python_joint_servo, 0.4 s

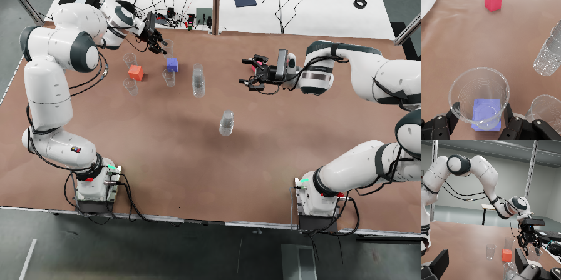R joints 33 -15 -5 -152 115 116 -151, 370 -109 373, 12 99 -4, 98 -11 14, 89. L joints -16 34 7 -96 -59 125 113, 678 280 155, 5 -67 -74, -100 -8 0, 62. Camera -266 -20 1124, 39 1 -92, 7 -100 1
right.servo_j([0.576, -0.261, -0.085, -2.645, 2.014, 2.030, -2.636])
right.gripper.move(0.089)
left.servo_j([-0.286, 0.593, 0.130, -1.680, -1.023, 2.187, 1.967])
left.gripper.move(0.062)

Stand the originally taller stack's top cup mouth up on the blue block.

right.servo_j([0.576, -0.261, -0.085, -2.646, 2.012, 2.030, -2.636])
right.gripper.move(0.090)
left.servo_j([-0.259, 0.609, 0.083, -1.706, -1.097, 2.234, 2.069])
